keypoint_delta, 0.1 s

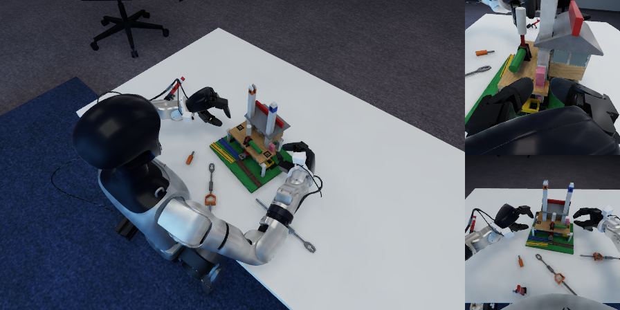R 145 693 512, -67 26 70, 71 -8 70, 19, tips -12 70 128, -13 98 125, -49 43 59. L -29 677 631, 74 63 -22, 64 -77 -3, 35, tips 8 60 127, 10 104 134, 46 40 57. Camera 794, 0 81 58, 100 0 0

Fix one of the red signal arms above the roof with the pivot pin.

R500500500496500497503500504t500500500i500499500 L496503498471533479465515481t500500500i500500500
